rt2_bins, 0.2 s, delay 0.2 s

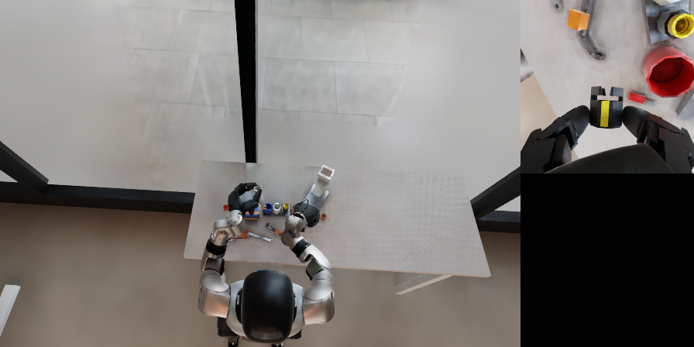R 330 -133 93, -16 -12 -98, 96 -23 -13, 33, tips -12 62 129, -13 103 126, -47 42 59. L 363 49 303, 60 -78 19, 77 49 -41, 25, tips 6 68 124, 8 100 131, 45 42 56. Camera -99 14 1254, 48 3 -88, 6 -100 1

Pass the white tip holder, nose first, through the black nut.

0 128 130 129 134 130 124 206 128 128 128 128 128 128 128 128 128 128 124 126 123 126 128 227 128 128 128 128 128 128 128 128 128
